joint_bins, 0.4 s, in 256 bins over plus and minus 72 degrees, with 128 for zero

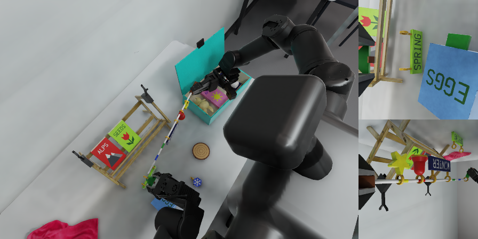R joints 114 -119 -57 -70 43 -28 -70, 392 -277 200, 43 90 0, 0 0 100, 18. L joints -17 59 -73 -138 -102 2 -82, 289 166 169, 64 10 -76, -17 99 -1, 39. Camera 135 202 989, 26 -35 -90, -81 -58 0

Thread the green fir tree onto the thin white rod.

128 128 128 128 128 128 128 0 125 118 127 131 128 123 121 69
